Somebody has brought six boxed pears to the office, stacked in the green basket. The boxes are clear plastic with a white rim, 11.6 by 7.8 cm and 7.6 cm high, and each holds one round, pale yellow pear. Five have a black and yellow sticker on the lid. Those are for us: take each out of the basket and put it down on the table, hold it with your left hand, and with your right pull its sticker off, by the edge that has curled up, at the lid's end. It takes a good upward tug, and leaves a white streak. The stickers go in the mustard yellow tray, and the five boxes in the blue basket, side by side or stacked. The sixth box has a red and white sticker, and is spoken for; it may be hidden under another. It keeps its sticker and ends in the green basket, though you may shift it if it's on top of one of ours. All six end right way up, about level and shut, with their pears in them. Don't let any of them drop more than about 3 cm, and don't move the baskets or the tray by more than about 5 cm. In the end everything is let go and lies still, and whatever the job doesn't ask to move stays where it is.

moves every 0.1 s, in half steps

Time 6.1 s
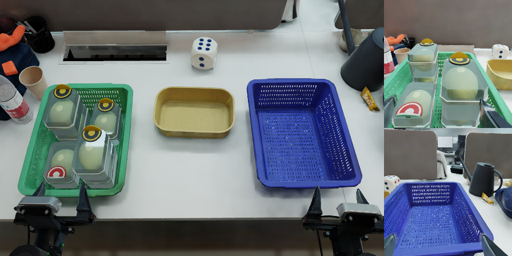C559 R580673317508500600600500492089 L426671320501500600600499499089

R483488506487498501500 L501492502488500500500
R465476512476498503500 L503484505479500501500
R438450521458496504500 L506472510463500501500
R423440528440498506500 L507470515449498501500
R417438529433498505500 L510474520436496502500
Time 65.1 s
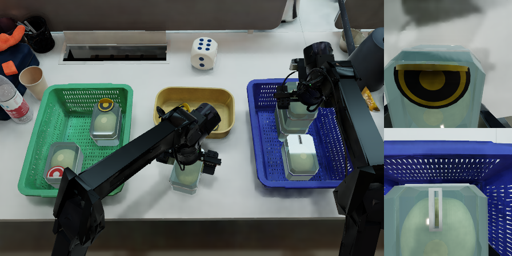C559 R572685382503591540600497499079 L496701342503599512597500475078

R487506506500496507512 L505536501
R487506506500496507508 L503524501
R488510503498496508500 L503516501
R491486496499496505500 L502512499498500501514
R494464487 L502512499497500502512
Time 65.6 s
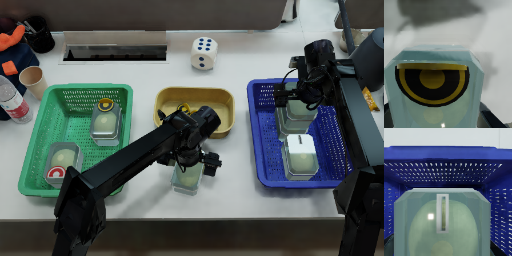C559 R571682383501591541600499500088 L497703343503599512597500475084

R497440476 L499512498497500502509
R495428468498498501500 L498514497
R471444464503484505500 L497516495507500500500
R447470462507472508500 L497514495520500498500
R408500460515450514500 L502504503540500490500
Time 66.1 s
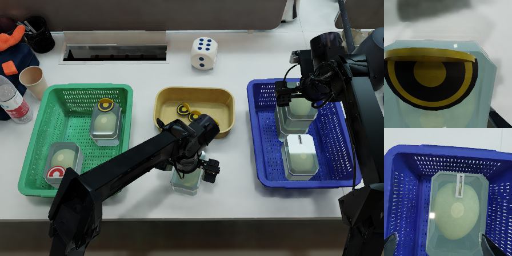C559 R565671375493590544599502512088 L496706340503598518597501475088

R385516460521436520500 L507498512555498483500
R367520461524426528500 L508498514560498483500
R361522460523422530500 L509498515560498483500
R361524456517420536460 L509492518549498484500
R362524453511420538460 L509488518539498488500
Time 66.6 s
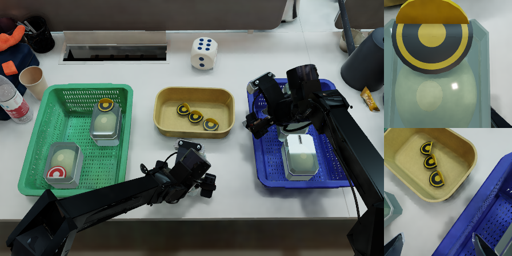C559 R535678364448577538574518565065 L496708340514583554597500475088

R372522451504424537460 L508488516528498492500
R381526450497428534469 L505490511520500495500
R410522459492444526482 L502490511512500497500
R433512463492458521494 L501490509508498498500
R457506472492472514500 L501492506506498499475
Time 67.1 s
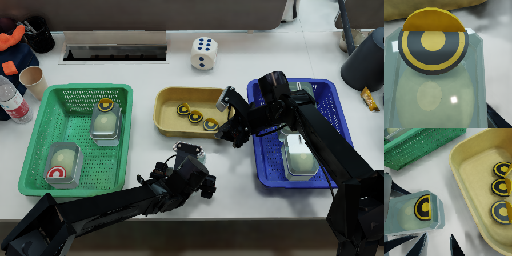C559 R514683357423564508534530589025 L496707341516577562597500475083

R470504478493480511500 L501494506504500500475
R482502485495488508500 L501494506504500500487
R490500487496494505500 L501494506503500501487
R492498491495496503500 L501500506502498499487
R493498492495496503500 L500504504
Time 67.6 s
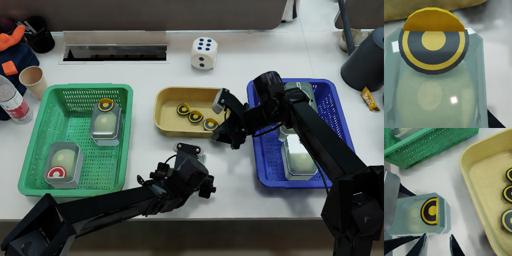C559 R512684356422562503528532590025 L496707341516577562597500475078

R495500491496496505500 L500504504
R494502490495498503500 L500504504
R496502493 L500504504
R498500497 L500504504
L500502504
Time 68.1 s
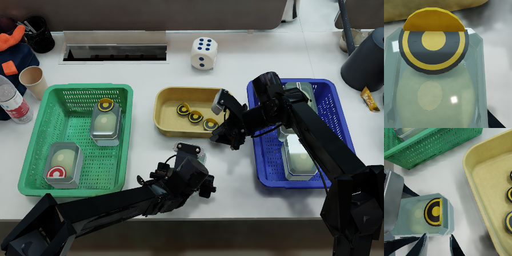C559 R511684355421561501527533590025 L496707341516577562597500475078

L500504504
hold
hold
hold
hold
R484514500500498500500 L499502494
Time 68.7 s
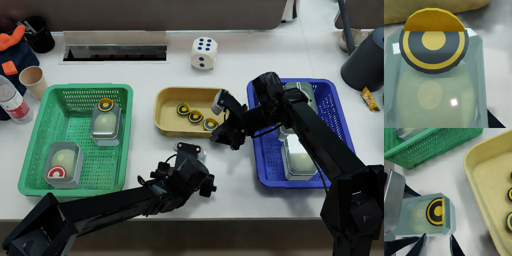C559 R511684355421561501527534590025 L497707342516576563597500476078

R466526502 L495502489
R453534503501496502500 L495502491
R453538503 L495502491
R461538505 L495502491
R468532505 L497504490
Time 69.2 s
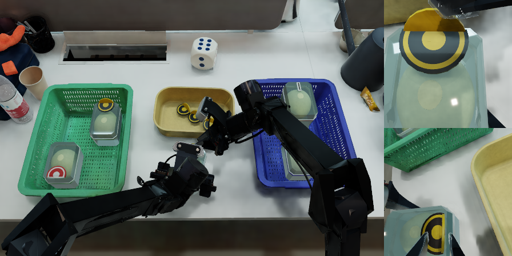C559 R501692354420559498524535591025 L497707342516575564597500476078

R478526506 L495504491
R483522506 L495502491
R492514507502502496475 L498502492
R499508505502502496475 L499504494
R501504506502502496489 L500502496
